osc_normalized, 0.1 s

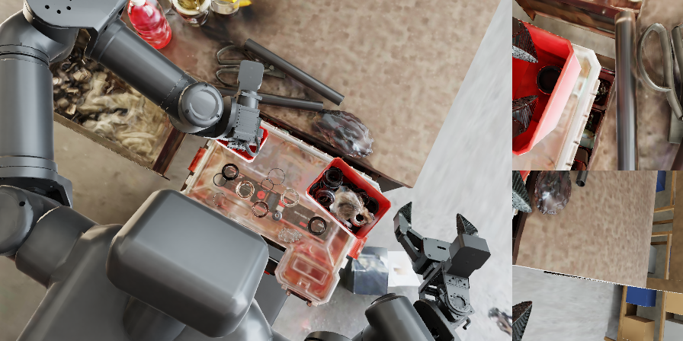R 378 -342 183, 78 21 -58, 27 -96 2, 95. L 319 95 57, 3 12 -99, 34 -93 -10, 40. Camera 148 -50 1061, 12 7 -99, 50 -87 0

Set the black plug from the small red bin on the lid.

[0.000, 0.000, 0.000, 0.000, 0.000, 0.000, -1.00, -0.003, -0.001, -0.016, 0.000, 0.000, 0.000, 0.12]
